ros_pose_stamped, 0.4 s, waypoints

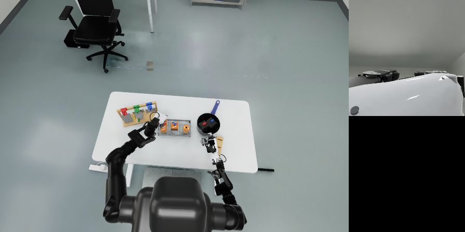R 399 -172 196, 26 46 85, 95 -28 -14, 23, tips -54 115 196, -56 176 187, -63 128 153, -84 130 144, -104 131 134. L 531 104 43, -8 -32 -94, 96 -27 1, 22, tips 38 128 191, 44 180 195, 56 130 159, 76 134 150, 96 137 141. Camera 67 10 1147, 43 2 -90, 7 -100 2
right_pose: {position: {x: 0.3994, y: -0.1722, z: 0.1964}, orientation: {x: -0.254, y: -0.105, z: -0.760, w: 0.589}}
right_gripper: {position: 0.0233}
right_thumb: {thumb_x: -0.0537, thumb_y: 0.1153, thumb_z: 0.1963}
right_index: {index_x: -0.0557, index_y: 0.1757, index_z: 0.1872}
right_middle: {middle_x: -0.0635, middle_y: 0.1282, middle_z: 0.1525}
right_ring: {ring_x: -0.0839, ring_y: 0.1304, ring_z: 0.1441}
right_little: {little_x: -0.1035, little_y: 0.1309, little_z: 0.1338}
left_pose: {position: {x: 0.5308, y: 0.1043, z: 0.0432}, orientation: {x: 0.785, y: 0.596, z: -0.130, w: 0.107}}
left_gripper: {position: 0.0224}
left_thumb: {thumb_x: 0.0383, thumb_y: 0.1281, thumb_z: 0.1910}
left_index: {index_x: 0.0444, index_y: 0.1801, index_z: 0.1951}
left_middle: {middle_x: 0.0556, middle_y: 0.1304, middle_z: 0.1589}
left_ring: {ring_x: 0.0757, ring_y: 0.1344, ring_z: 0.1500}
left_little: {little_x: 0.0955, little_y: 0.1373, little_z: 0.1407}

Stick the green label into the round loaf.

right_pose: {position: {x: 0.3993, y: -0.1723, z: 0.1964}, orientation: {x: -0.254, y: -0.105, z: -0.760, w: 0.589}}
right_gripper: {position: 0.0285}
right_thumb: {thumb_x: -0.0538, thumb_y: 0.1165, thumb_z: 0.1962}
right_index: {index_x: -0.0558, index_y: 0.1749, index_z: 0.1873}
left_pose: {position: {x: 0.5314, y: 0.1024, z: 0.0763}, orientation: {x: 0.786, y: 0.595, z: -0.128, w: 0.109}}
left_gripper: {position: 0.0277}
left_thumb: {thumb_x: 0.0382, thumb_y: 0.1289, thumb_z: 0.1908}
left_index: {index_x: 0.0446, index_y: 0.1794, index_z: 0.1952}
